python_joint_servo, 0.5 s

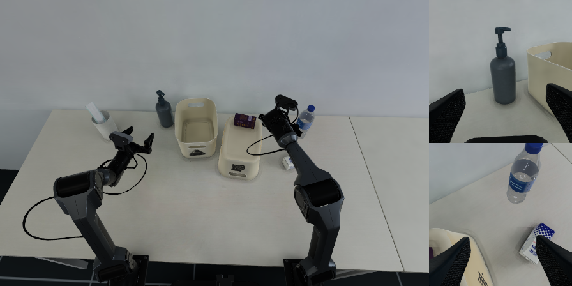R joints 18 114 -103 -32 63 59, 494 -251 213, 50 -35 -79, -53 -84 4, 76. L joints 16 117 -48 39 -64 -10, 492 315 160, 94 -31 -12, -31 -95 -1, 92. Camera -81 -6 952, 56 2 -83, 2 -100 -1
right.servo_j([0.322, 1.995, -1.790, -0.563, 1.095, 1.026])
right.gripper.move(0.076)
left.servo_j([0.278, 2.039, -0.840, 0.684, -1.111, -0.181])
left.gripper.move(0.092)

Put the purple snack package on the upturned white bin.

right.servo_j([0.294, 2.064, -1.637, -0.638, 1.113, 1.515])
